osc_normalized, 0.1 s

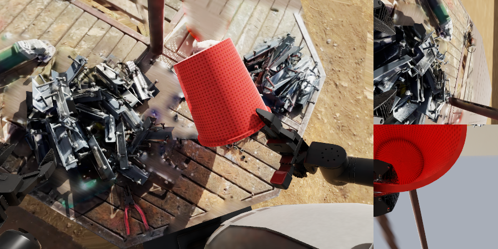R 303 -165 271, 69 59 41, -26 -33 91, 12. L 380 443 197, 75 -31 -58, -39 -92 0, 92. Camera 193 156 859, 20 -19 -96, -28 -95 13

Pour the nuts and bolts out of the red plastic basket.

[0.032, 0.012, 0.026, -0.033, 0.097, -0.013, 1.00, 0.000, 0.000, 0.000, 0.000, 0.000, 0.000, -1.00]
